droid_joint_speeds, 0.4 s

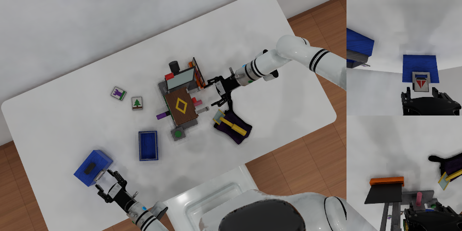R joints 54 79 -158 -47 -33 -54 263, 382 -134 107, 4 61 -79, -100 6 0, 61. L joints 22 -107 157 89 82 -71 58, 278 321 111, 85 39 -34, -43 90 -3, 57. Camera 275 76 1087, 10 -6 -99, -44 -90 1

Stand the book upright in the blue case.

[0.00, 0.00, 0.00, 0.00, 0.00, 0.00, 0.00, 0.00, -0.02, 0.06, 0.03, 0.59, -0.47, 0.13, 1.25, 0.07]
